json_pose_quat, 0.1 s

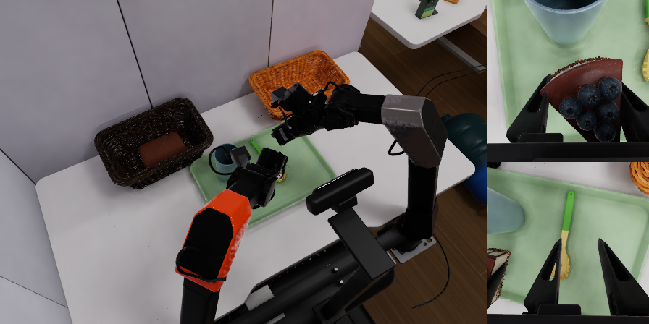R 369 -110 134, 56 20 -81, 20 -97 -10, 36. L 300 39 72, 58 -5 -81, -9 -100 -1, 58. Camera -119 271 970, 46 -25 -85, -48 -88 0
{"right": {"position": [0.369, -0.110, 0.134], "rotation": [0.080, -0.947, -0.081, -0.301], "gripper": 0.036}, "left": {"position": [0.300, 0.039, 0.072], "rotation": [0.011, 0.950, -0.044, 0.307], "gripper": 0.058}}

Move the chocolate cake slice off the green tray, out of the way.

{"right": {"position": [0.364, -0.090, 0.112], "rotation": [0.053, -0.950, -0.060, -0.301]}, "left": {"position": [0.281, 0.071, 0.080], "rotation": [0.015, 0.950, -0.043, 0.310], "gripper": 0.019}}
